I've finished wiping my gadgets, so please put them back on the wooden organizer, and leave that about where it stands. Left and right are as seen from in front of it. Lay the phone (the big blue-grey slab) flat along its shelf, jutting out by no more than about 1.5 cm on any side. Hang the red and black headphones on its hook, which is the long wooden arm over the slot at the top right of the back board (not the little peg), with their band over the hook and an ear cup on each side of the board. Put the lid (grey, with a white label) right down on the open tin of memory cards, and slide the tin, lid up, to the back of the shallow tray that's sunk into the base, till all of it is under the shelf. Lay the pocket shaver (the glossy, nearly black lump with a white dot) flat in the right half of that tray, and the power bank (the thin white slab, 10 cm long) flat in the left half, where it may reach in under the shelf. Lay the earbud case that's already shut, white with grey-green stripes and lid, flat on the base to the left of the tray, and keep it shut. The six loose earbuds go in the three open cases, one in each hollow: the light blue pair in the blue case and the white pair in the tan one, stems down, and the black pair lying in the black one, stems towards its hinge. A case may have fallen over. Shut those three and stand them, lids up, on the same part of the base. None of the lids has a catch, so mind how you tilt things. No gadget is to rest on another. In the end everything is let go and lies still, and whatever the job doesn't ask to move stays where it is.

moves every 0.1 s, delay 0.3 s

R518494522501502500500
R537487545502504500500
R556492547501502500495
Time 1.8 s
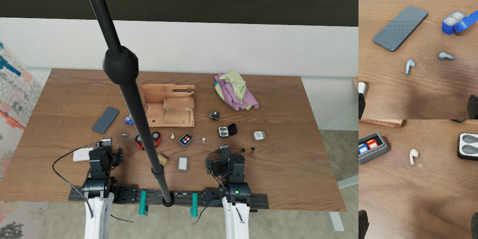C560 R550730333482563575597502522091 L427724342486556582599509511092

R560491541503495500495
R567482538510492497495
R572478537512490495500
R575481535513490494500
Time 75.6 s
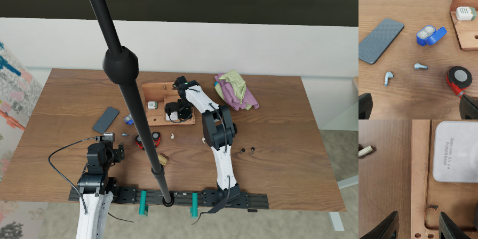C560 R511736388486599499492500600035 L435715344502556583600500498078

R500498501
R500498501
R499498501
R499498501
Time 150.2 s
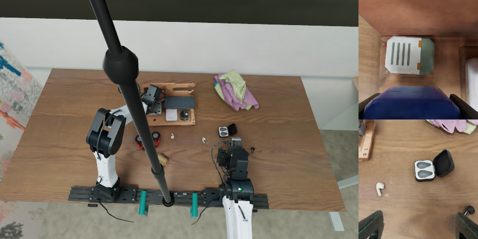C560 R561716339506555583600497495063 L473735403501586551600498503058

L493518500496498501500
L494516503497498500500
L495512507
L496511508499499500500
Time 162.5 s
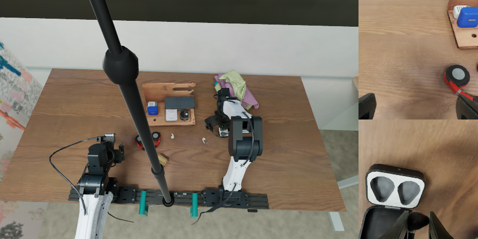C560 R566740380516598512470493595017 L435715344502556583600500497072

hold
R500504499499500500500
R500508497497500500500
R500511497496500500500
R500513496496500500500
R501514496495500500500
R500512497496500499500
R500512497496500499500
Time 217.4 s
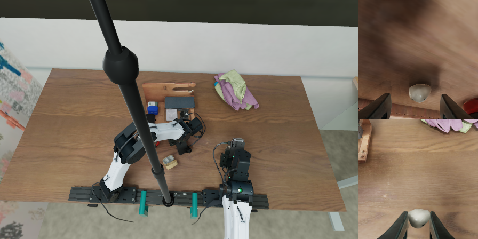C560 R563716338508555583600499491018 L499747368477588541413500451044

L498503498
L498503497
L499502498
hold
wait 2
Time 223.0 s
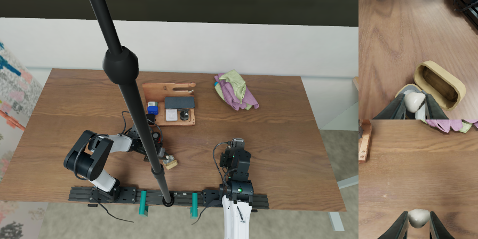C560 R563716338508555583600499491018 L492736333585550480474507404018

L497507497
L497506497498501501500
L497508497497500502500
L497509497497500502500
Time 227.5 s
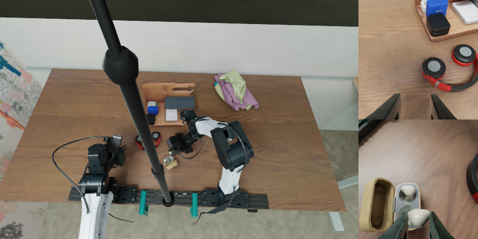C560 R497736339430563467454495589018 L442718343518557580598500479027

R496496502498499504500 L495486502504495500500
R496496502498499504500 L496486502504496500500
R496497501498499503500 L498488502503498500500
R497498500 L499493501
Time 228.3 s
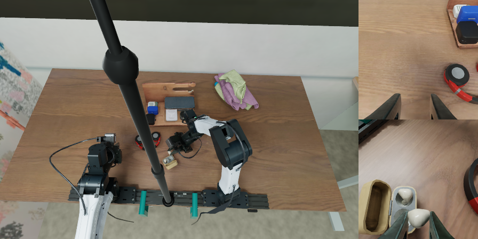C560 R496735339428560465452492587018 L436716344503556583600500497026

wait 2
R501507498498500498500
R502511497497500498500
R502513496496500497500
R502512496497500497500
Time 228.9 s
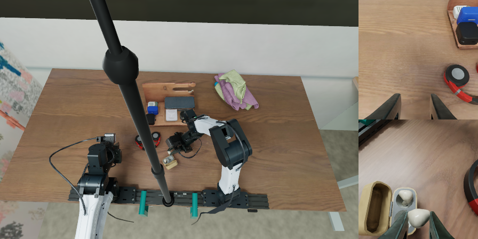C560 R496735339428560465451493587018 L436715344503556583600500497026

R502510496497500497500
R503509497498500498500
R503509497498500497500
R503510497498500497500
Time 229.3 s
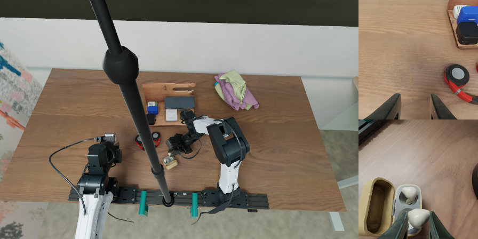C560 R496738338429560462451497587018 L436715344503556583600500497026

R503510497498500497500
R502508498
R502505499
R502504499
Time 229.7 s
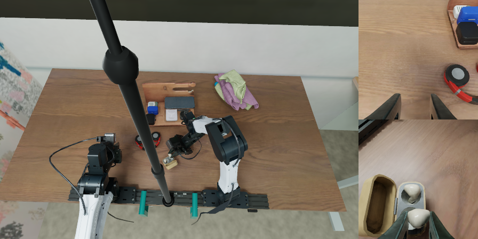C560 R496740338430559460451501587018 L436715344503556583600500497026

R502504500
R502503499
R502503499
R502503499
R502503499
R502502499
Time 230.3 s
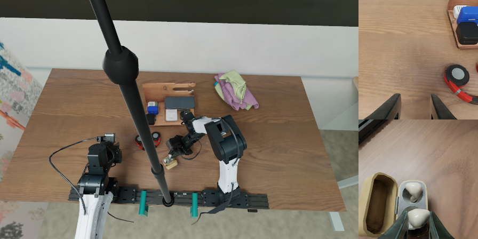C560 R497741337430560460451502587018 L436715344503556583600500497026

R501502498
R501501498
R501501498
R501501498
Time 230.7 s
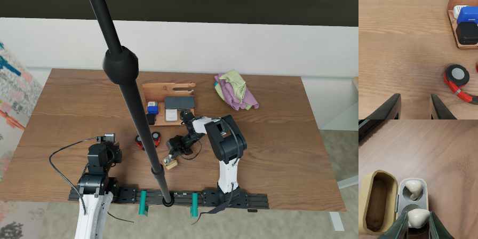C560 R497742337431561460451502587018 L436715344503556583600500497026

R501501498
hold
hold
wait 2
R500500500500500500514
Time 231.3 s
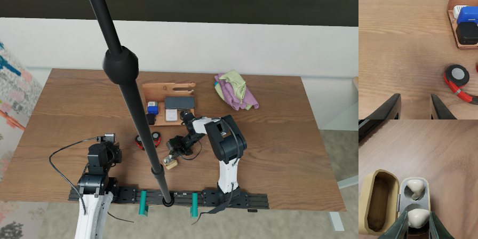C560 R497742337431561460451503587018 L436715344503556583600500497026

R500500500500500500508
hold
hold
hold
hold
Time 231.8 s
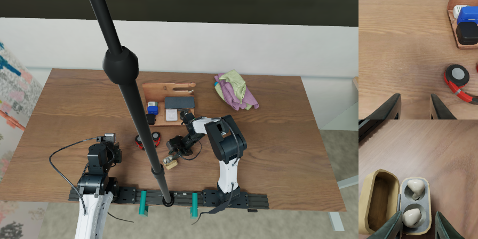C560 R497742337431561460451503587027 L436715344503556583600500497026

hold
R499489501502500501500
R498479503504500502500
R498471504504500503500
R498464504505500503500
R500467496506500497513
R502471489508500491513
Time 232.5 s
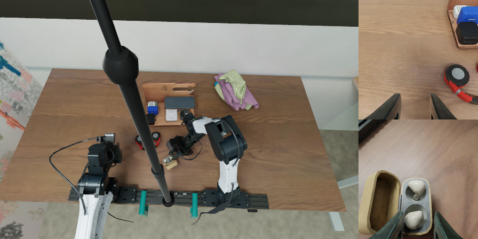C560 R497741336431561460452504587026 L436715344503556583600500497026

R498471494515500485523
R497474499519501481517
R498483503520502477525
R499487508521503475517
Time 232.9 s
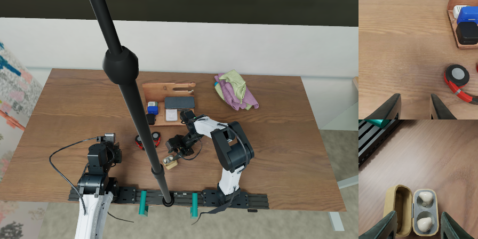C560 R498733334435565462451502587042 L436715344503556583600500497026

R500491510521504476524
R500491511520504479516
R499504509514502485508
R498516507509501491500
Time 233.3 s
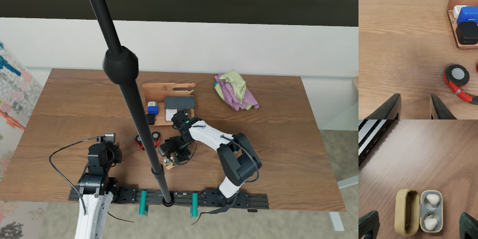C560 R496729330454584471448501586075 L436715344503556583600500497026

R498514506505501495500
R502511502502501496500
R503504501
hold
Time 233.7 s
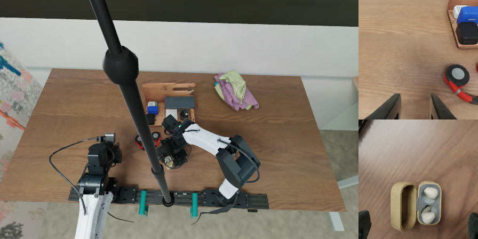C560 R496732331467593481449499586086 L436715344503556583600500497026

hold
hold
hold
hold
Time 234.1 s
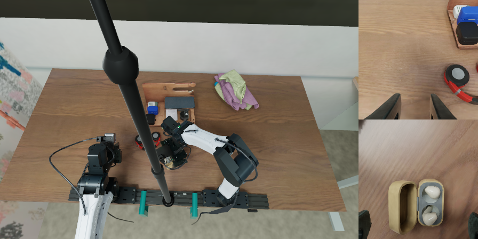C560 R496734331469594482449500586086 L436715344503556583600500497026

R499511500
R498522500
R501527498
R503526496498499497500
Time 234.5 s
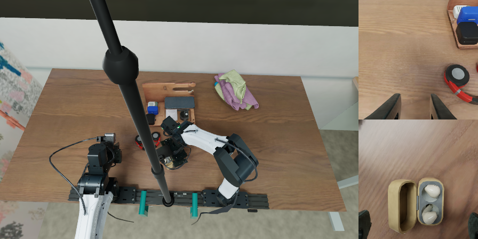C560 R496734332469594483449499586086 L436715344503556583600500497026

R502517497
R502511498
R499501510500501501500
R496493522501503502500
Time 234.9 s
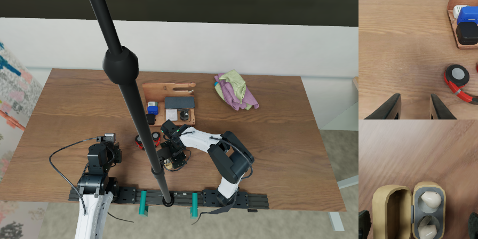C560 R495742332470594484449498586086 L436715344503556583600500497026

R493486522501502502500
R491479521502501503500
R491478517502499503500
R491478516502499502500
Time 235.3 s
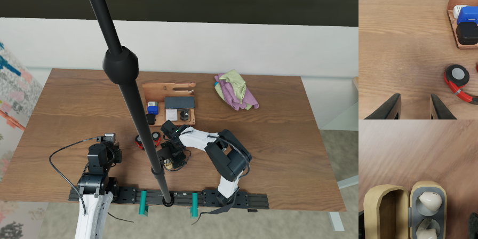C560 R495743334470594484450499587086 L436715344503556583600500497026

R490481519502499502500
R489484521502499502500
R489489522
R488492524
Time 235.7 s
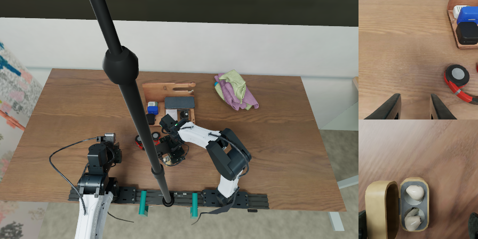C560 R494738337470594484451498587086 L436715344503556583600500497026

R488493525
R488493526
R491480519503499504500
R494466514505499505500
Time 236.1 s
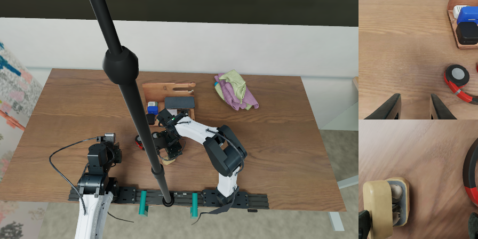C560 R490736343469594485451498587086 L436715344503556583600500497026

R502469494505498499495
R508472479506498494495
R516478475509499491494
R524486474510501489494
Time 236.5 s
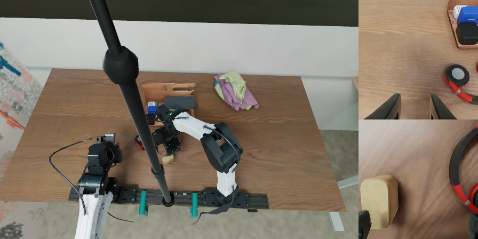C560 R489733346471594484451499587086 L436715344503556583600500497026

R520507484507502491494
R509523493504501493494
R503520499501501496494
R503512499500501497494
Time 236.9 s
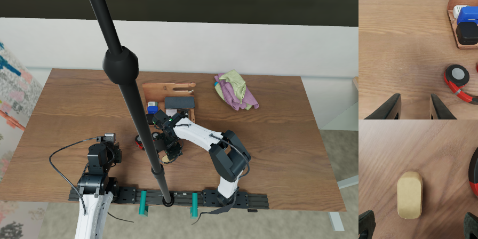C560 R493729337480597489448499585077 L436715344503556583600500497026

R503505500500501498494
R502502500500500499494
R501501500500500499494
R501501500500500500494
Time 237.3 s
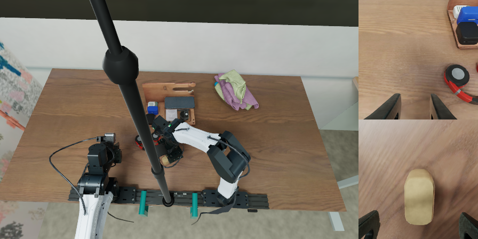C560 R495734336484598491448499586069 L436715344503556583600500497026

R501501500500500500495
hold
hold
hold
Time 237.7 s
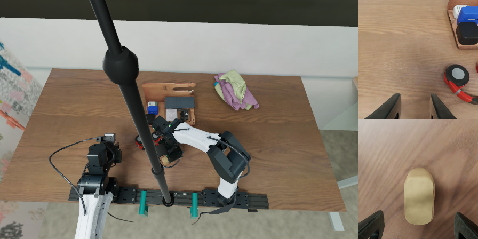C560 R495734336484598491449499586061 L436715344503556583600500497026

R499511500
R498520500
R500524499
R501522497
R500517498
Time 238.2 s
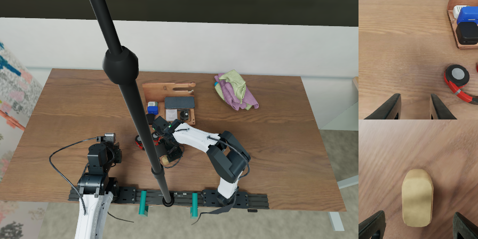C560 R494737336483598493449497586059 L436715344503556583600500497026

R499513498
R500511498
R500510498
R500509498
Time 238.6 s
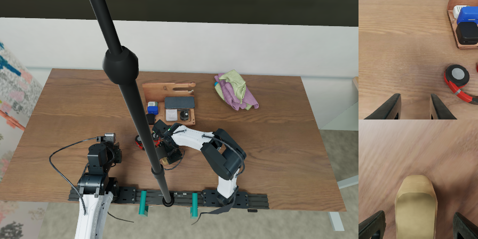C560 R494743336484598492449499586059 L436715344503556583600500497026

R500509498
R499509498
R500508498
R500505498
